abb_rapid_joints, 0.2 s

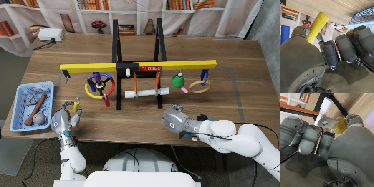R joints -86 -68 21 -152 -85 44 17, 368 -146 199, 80 -19 -57, -22 -98 2, 34, tips -57 -139 236, -56 -183 235, -27 -142 137, -6 -144 132, 16 -145 128. L joints 97 -3 -7 -121 49 5 24, 432 312 128, 80 -26 -54, 44 87 22, 19, tips -46 155 224, -46 184 226, -21 153 128, -1 156 123, 20 157 118. Camera 0 -1 1015, 50 1 -87, 2 -100 0
T_ROB_R: MoveAbsJ [-86.3,-68.3,21.1,-152.4,-84.7,44.0,16.6], vmax, fine, tool0;
T_ROB_R: g_MoveTo 33.7;
T_ROB_R: Set_thumb [-56.8,-138.9,236.3];
T_ROB_R: Set_index [-55.6,-182.8,235.4];
T_ROB_R: Set_middle [-26.7,-142.1,136.7];
T_ROB_R: Set_ring [-5.8,-143.6,132.1];
T_ROB_R: Set_little [16.0,-145.0,128.4];
T_ROB_L: MoveAbsJ [97.2,-3.1,-6.6,-121.3,49.2,5.3,24.3], vmax, fine, tool0;
T_ROB_L: g_MoveTo 18.9;
T_ROB_L: Set_thumb [-46.3,154.9,224.4];
T_ROB_L: Set_index [-45.8,183.6,225.8];
T_ROB_L: Set_middle [-21.3,152.9,127.6];
T_ROB_L: Set_ring [-0.7,156.2,123.3];
T_ROB_L: Set_little [20.2,157.2,118.3];

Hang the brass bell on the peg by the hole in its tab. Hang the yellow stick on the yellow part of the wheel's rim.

T_ROB_R: MoveAbsJ [-86.1,-68.0,21.0,-152.4,-84.7,44.3,16.6], vmax, fine, tool0;
T_ROB_R: g_MoveTo 14.7;
T_ROB_R: Set_thumb [-57.0,-138.4,236.4];
T_ROB_R: Set_index [-55.4,-182.3,235.4];
T_ROB_R: Set_ring [-5.8,-143.6,132.2];
T_ROB_L: MoveAbsJ [96.5,-3.5,-5.0,-121.2,46.9,6.9,26.9], vmax, fine, tool0;
T_ROB_L: g_MoveTo 0.3;
T_ROB_L: Set_thumb [-46.3,154.7,224.5];
T_ROB_L: Set_index [-45.5,182.9,225.6];
T_ROB_L: Set_middle [-21.3,153.0,127.5];
T_ROB_L: Set_little [20.1,157.3,118.2];
